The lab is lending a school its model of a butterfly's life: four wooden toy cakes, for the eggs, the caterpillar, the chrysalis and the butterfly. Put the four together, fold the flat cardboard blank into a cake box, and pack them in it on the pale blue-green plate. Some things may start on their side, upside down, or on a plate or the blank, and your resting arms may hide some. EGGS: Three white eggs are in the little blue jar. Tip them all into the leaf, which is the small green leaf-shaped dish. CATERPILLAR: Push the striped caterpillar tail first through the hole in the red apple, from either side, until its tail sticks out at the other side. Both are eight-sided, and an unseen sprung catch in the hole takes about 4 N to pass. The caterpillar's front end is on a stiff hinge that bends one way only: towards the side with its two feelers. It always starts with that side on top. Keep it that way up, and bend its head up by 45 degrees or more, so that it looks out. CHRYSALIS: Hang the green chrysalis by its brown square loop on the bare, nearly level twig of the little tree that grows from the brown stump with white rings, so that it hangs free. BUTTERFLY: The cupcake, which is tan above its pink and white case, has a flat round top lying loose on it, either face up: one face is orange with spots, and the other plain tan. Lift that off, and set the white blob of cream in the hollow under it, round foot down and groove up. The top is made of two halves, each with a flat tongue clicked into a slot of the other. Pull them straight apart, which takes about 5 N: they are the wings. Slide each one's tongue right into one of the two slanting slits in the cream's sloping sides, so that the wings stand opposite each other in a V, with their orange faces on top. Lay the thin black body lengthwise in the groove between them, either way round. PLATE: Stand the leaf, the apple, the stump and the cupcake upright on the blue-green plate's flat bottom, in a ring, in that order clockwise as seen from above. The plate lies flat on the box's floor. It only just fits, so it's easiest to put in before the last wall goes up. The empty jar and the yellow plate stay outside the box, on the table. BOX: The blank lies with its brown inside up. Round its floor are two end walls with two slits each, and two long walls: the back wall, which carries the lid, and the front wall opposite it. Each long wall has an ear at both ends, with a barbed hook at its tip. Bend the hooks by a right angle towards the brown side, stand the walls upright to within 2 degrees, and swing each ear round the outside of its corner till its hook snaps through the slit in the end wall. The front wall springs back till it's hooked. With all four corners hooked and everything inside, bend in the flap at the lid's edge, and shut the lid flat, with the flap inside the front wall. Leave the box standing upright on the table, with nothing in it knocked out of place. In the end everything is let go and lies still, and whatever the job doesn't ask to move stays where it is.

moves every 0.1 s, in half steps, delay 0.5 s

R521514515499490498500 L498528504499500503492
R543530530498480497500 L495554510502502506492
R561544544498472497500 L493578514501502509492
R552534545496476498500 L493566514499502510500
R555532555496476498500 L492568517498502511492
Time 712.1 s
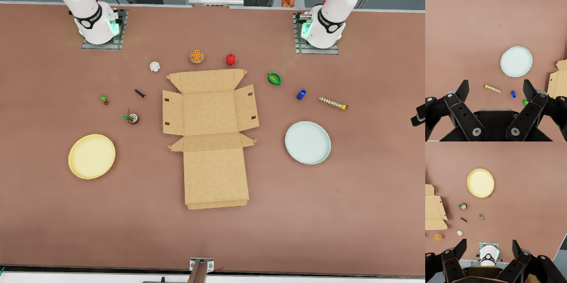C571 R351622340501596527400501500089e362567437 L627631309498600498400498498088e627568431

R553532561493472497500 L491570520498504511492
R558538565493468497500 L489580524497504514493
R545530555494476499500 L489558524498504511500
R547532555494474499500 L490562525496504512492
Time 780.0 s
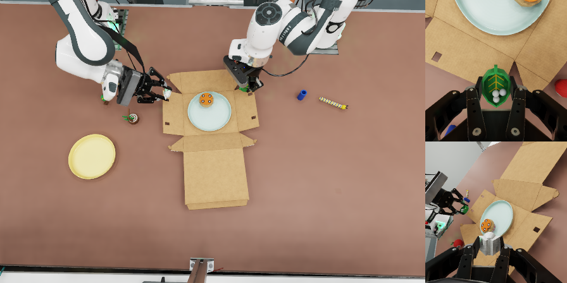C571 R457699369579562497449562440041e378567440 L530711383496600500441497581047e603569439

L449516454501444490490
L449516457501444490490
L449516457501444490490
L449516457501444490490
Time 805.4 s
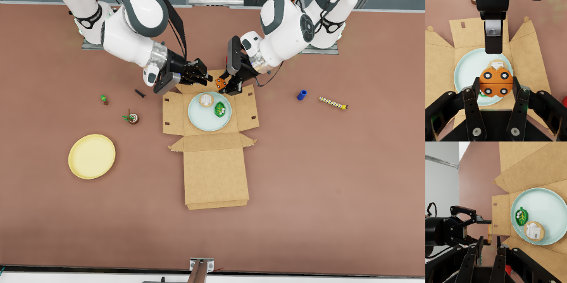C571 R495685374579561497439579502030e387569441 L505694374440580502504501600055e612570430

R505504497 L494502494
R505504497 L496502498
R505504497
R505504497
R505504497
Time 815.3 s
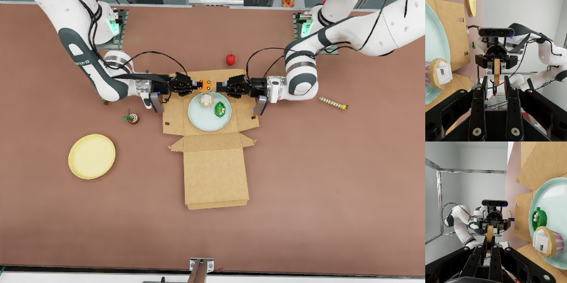C571 R489694375600500496500600500010e385586413 L502695374400500503500400499030e638601393

hold
hold
hold
hold
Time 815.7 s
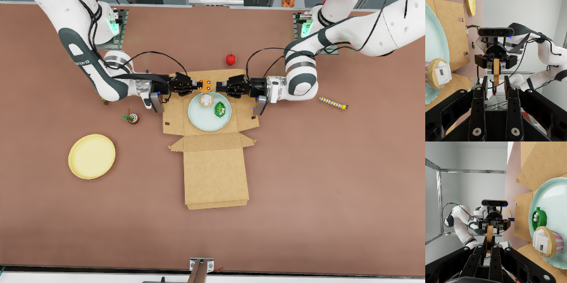C571 R489694375600500496500600500010e385586413 L502695374400499503501400499030e638601393

L481500500
L462498500
L452500503
L444504502
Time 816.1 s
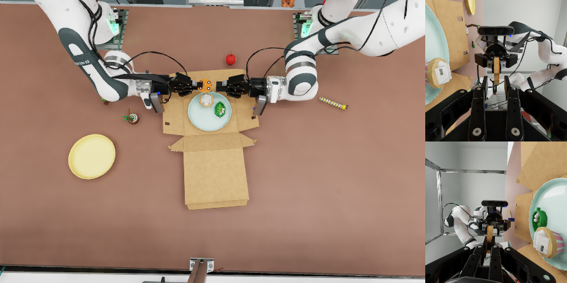C571 R489694375600500496500600500010e385586413 L501694375400499504501400500030e637601393

L455510500
L468514494501496494500
L480514491502494496500
L489512490502494496500
L490512492502494496500
L490512492502494496500
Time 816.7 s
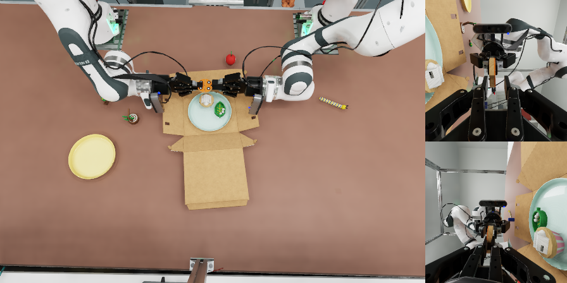C571 R489694375600500496500600500010e385586413 L496693376400498506502400501030e635602392

L491510494502494496470
L492508498501496497470
L496504500499498498470
L498502501497500499486
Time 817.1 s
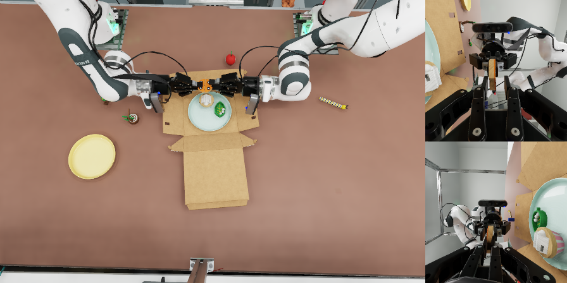C571 R489694375600500496500600500010e385586413 L495693376400499506501400501030e634602392

L502500499498500501490
L502500499498500501490
L502500499500500500490
hold
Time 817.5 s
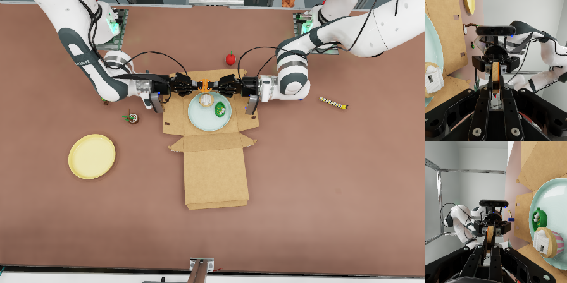C571 R489694375600500496500600500010e385586413 L494694375400500504500400500010e633603392

hold
hold
hold
hold
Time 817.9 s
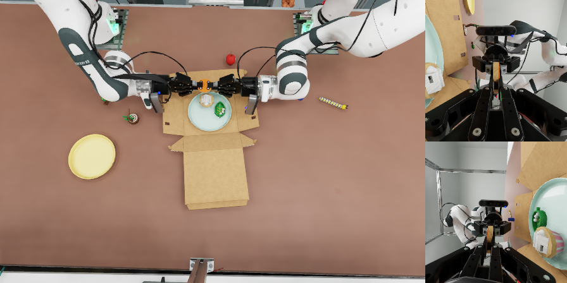C571 R489695375600500496500600500010e385586413 L494695375400501503499400501010e633603391

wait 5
R492500503 L507500500
R485500503 L514500500
R478500502 L523498499
R471500502 L529498500
R464500504 L536498501
R460500504 L540498500
R462498508 L540496503
R462496510 L539494508
R463492509 L534492516
R465490508 L531490523498506501490
R470490505 L525490524499508503490
R475488506 L521488525498508501490
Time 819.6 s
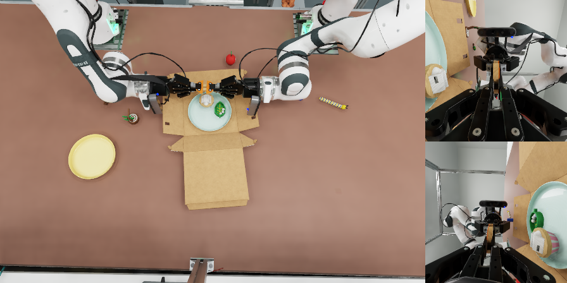C571 R486696374600501496499600500010e384586413 L497696372400501501499400500010e635603392

R478488507 L518488524498508501490
R478488507 L515488524498508501490
R480488506 L515488524498508501490
R482488505 L515488524498508501490
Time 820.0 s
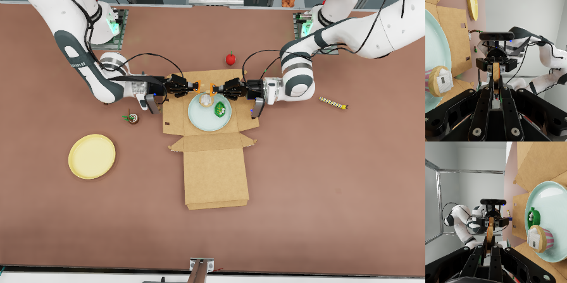C571 R484696374600501496499600500010e383586412 L499696372400501500499400500010e636603392

R486488504 L516490521
R491490504 L513492513
R498492504 L510494508
R501496502 L504496502
